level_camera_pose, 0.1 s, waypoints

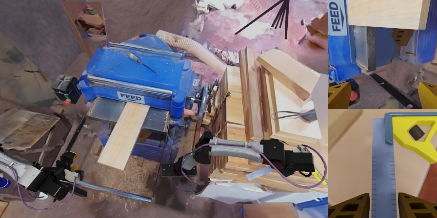R 535 783 237, 65 73 22, 33 -1 -94, 25. L -414 928 280, 37 58 73, -12 81 -58, 67. Camera 1894, 2 84 54, 100 -2 0
R634696309565573522533499406025 L397732320537558573488581442067

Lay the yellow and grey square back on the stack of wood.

R635695313567569528537501407001 L396732320537558573488581442068
